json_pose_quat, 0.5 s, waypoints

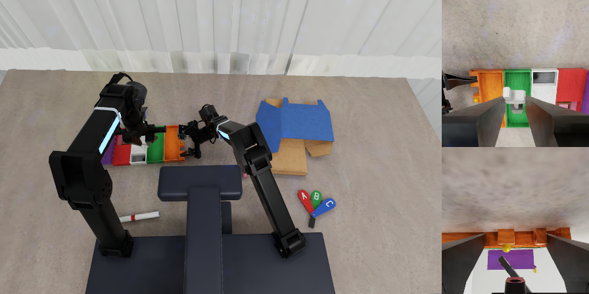R 435 104 14, -6 78 -62, -100 -6 2, 78. L 343 209 190, 0 -1 -100, -4 100 -1, 22. Camera -97 -32 945, 49 -2 -87, -2 -100 1
{"right": {"position": [0.435, 0.104, 0.014], "rotation": [0.292, -0.652, 0.622, 0.322], "gripper": 0.078}, "left": {"position": [0.343, 0.209, 0.190], "rotation": [0.001, 0.021, -1.000, 0.004], "gripper": 0.022}}

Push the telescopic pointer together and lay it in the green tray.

{"right": {"position": [0.436, 0.089, 0.025], "rotation": [0.295, -0.658, 0.614, 0.322]}, "left": {"position": [0.342, 0.211, 0.191], "rotation": [0.005, 0.025, -1.000, -0.002], "gripper": 0.000}}
